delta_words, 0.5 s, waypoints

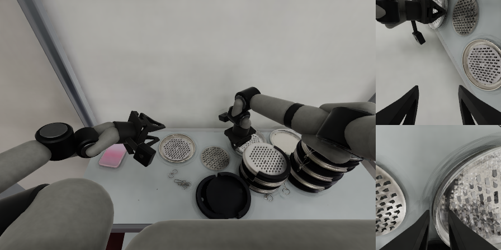R 210 588 472, 5 100 3, 87 -6 50, 21. L -78 410 375, 72 50 47, -40 86 -31, 45. Base. Camera 618, 2 71 71, 100 -2 0

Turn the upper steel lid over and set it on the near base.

R left 1 down 1 near 2 tipnear 1 close 21 L right 0 B500500500
